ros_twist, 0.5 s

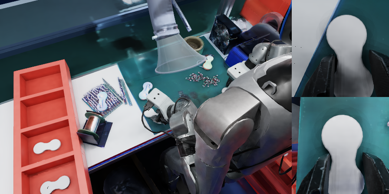R 180 -162 12, -2 39 -92, 100 6 0, 29. L 198 154 11, 53 25 -81, 44 -90 1, 30. Camera -83 324 642, 49 -23 -84, -43 -91 0

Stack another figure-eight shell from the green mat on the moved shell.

right_twist: {linear: {x: 0.000, y: -0.001, z: 0.000}, angular: {x: -0.01, y: 0.00, z: 0.00}}
right_gripper: {position: 0.000}
left_twist: {linear: {x: 0.001, y: 0.000, z: 0.001}, angular: {x: 0.00, y: -0.01, z: 0.01}}
left_gripper: {position: 0.000}
